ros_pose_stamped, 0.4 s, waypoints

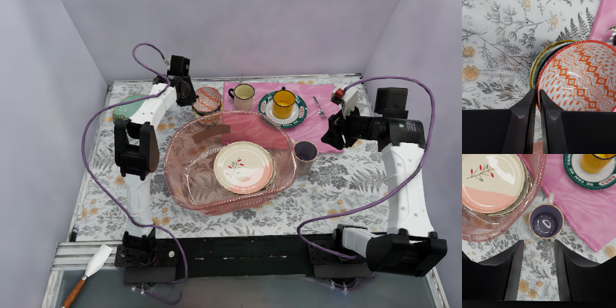R 270 -247 282, 57 58 -59, 71 -71 -1, 33. L 542 183 127, 62 -3 -78, 23 -95 21, 3. Camera -208 18 982, 51 1 -86, -1 -100 -2
right_pose: {position: {x: 0.2700, y: -0.2472, z: 0.2825}, orientation: {x: -0.823, y: -0.339, z: -0.418, w: 0.180}}
right_gripper: {position: 0.0333}
left_pose: {position: {x: 0.5418, y: 0.1827, z: 0.1270}, orientation: {x: 0.933, y: 0.143, z: 0.324, w: 0.065}}
left_gripper: {position: 0.0034}

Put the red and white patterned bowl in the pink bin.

right_pose: {position: {x: 0.2700, y: -0.2473, z: 0.2824}, orientation: {x: -0.824, y: -0.338, z: -0.418, w: 0.179}}
right_gripper: {position: 0.0341}
left_pose: {position: {x: 0.5472, y: 0.1815, z: 0.1693}, orientation: {x: 0.926, y: 0.148, z: 0.340, w: 0.071}}
left_gripper: {position: 0.0000}
